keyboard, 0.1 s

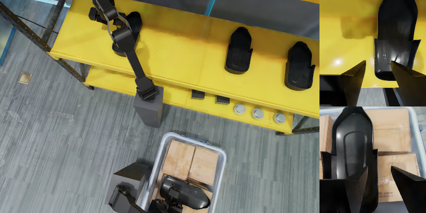R 83 1146 -320, 44 88 -18, -38 0 -92, 44. L -267 863 670, 5 99 11, 97 -2 -23, 48. Camera 1003, 0 97 23, 100 0 0

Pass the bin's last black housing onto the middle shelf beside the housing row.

R> f5 x5
